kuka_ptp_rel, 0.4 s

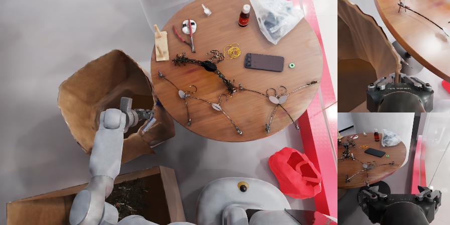R joints -122 72 72 135 20 -32 -39, 295 -341 186, 77 23 -60, 29 -96 1, 102. L joints 61 -30 -6 -65 -47 36 35, 470 472 -47, 38 -31 -87, -27 -94 22, 14. Camera 161 202 1040, 26 17 -95, 4 -99 -16

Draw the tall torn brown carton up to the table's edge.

L: PTP_REL {A1 -1.05, A2 1.11, A3 4.85, A4 -1.58, A5 -5.27, A6 -1.17, A7 -4.57}
L: GRIP(0.0)
